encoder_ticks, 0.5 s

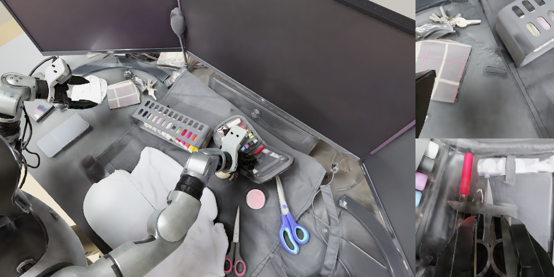R joints -85 -20 44 57 57 45 -31, 468 -165 92, 71 -32 -62, -4 -91 42, 14. L joints -22 55 36 -26 -6 81 -67, 289 282 179, 74 -30 -60, -37 -93 1, 82. Camera 177 -276 781, 33 31 -89, 67 -74 -1
1085,1815,2546,2702,2693,2563,1700,14,1794,2671,2457,1757,1979,2970,1288,82

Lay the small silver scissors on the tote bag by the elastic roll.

1090,1827,2564,2749,2670,2522,1737,14,1794,2671,2457,1757,1979,2970,1288,82
